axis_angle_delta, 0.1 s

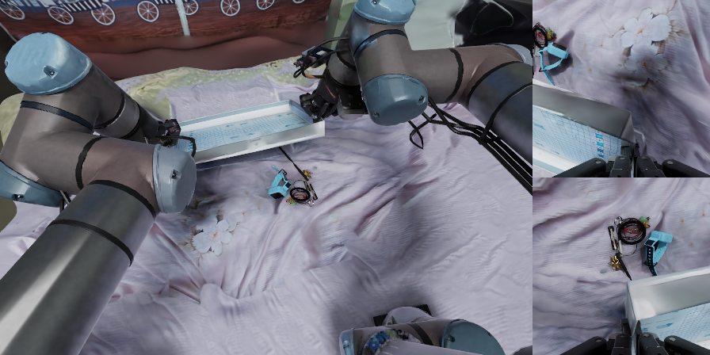R 531 -172 240, 12 12 -99, 10 99 13, 5. L 504 189 256, 16 -15 -98, -27 95 -19, 4. Camera 162 36 785, 40 -9 -91, -21 -98 0

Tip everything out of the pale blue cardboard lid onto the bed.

right position: 0.3 0.0 -0.1; rotation: -0.11 -0.99 -0.03 0.7; gripper: 0.0
left position: 0.1 0.1 -0.3; rotation: 0.48 -0.88 0.00 0.8; gripper: 0.0
